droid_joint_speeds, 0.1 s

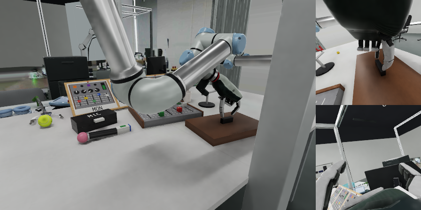R joints 85 -81 83 -190 -81 5, 771 -800 395, 59 71 37, 80 -53 -27, 94, tips 37 78 213, 34 190 206, 11 102 144, -14 105 142, -31 108 141. L joints -3 -158 -93 55 111 156, 111 -204 85, 1 -1 -100, -20 -98 0, 53, tips -33 86 216, -34 154 215, -14 98 148, 10 103 143, 26 109 141. Camera -361 557 398, 78 -54 -31, -57 -82 0

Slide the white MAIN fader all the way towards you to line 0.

[0.00, 0.00, 0.00, 0.00, 0.00, 0.00, 0.00, 0.000, 0.000, 0.000, 0.000, 0.000, 0.000, 0.000, 0.000, 0.000, 0.000, 0.000, 0.000, 0.000, 0.000, 0.000, -0.15, -0.06, 0.18, -0.15, 0.15, -0.05, 0.46, 0.000, 0.000, 0.000, 0.000, 0.000, 0.000, 0.000, 0.000, 0.000, 0.000, 0.000, 0.000, 0.000, 0.000, 0.000]
